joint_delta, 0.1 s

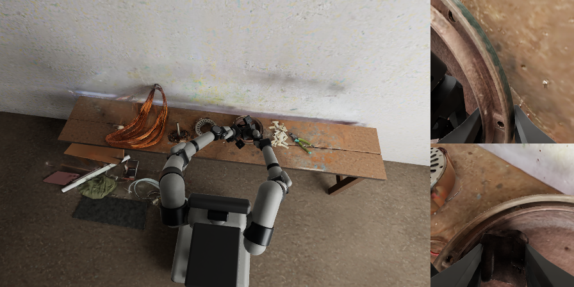R joints -22 19 -23 -68 19 14 -35, 615 -87 42, 57 66 -49, 71 -69 -12, 34. L joints -41 6 -55 -58 -49 -10 -43, 558 -71 32, 31 -37 -87, -56 67 -48, 24. Camera -155 10 1281, 46 3 -89, 10 -99 2

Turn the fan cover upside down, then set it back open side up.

R486484514546489489489466 L500500500500500500500476
